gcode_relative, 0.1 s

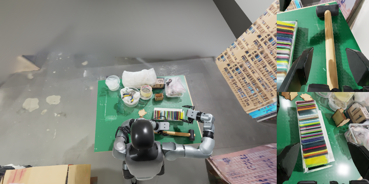R 243 -276 119, 46 70 -54, 89 -31 35, 81. L 140 -176 69, -11 -83 -55, -98 19 -8, 54. Camera -127 39 1052, 51 -2 -86, -4 -100 0

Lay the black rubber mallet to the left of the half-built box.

T1 G91 G1 X0.0 Y0.0 Z0.0 A0.0 B0.0 C0.0 S81.5
T2 G91 G1 X0.3 Y-0.7 Z-0.6 A0.1 B0.0 C0.3 S53.8
